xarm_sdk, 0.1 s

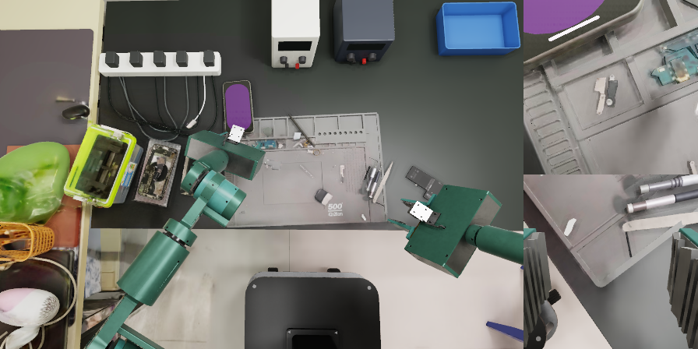R 429 -143 123, 22 33 -92, 82 -57 0, 44. L 602 217 50, 41 -16 -90, -35 -94 1, 79. Camera 421 140 814, 13 3 -99, 1 -100 -3
right.set_servo_cartesian([428.7, -143.3, 122.9, -179.7, -23.6, 55.4])
right.set_gripper_position(473)
left.set_servo_cartesian([602.4, 216.6, 50.2, 179.2, -25.9, -20.0])
left.set_gripper_position(837)

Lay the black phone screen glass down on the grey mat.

right.set_servo_cartesian([428.7, -143.1, 122.9, -179.7, -23.7, 55.4])
right.set_gripper_position(478)
left.set_servo_cartesian([603.0, 217.2, 51.7, 179.3, -26.0, -19.9])
left.set_gripper_position(850)
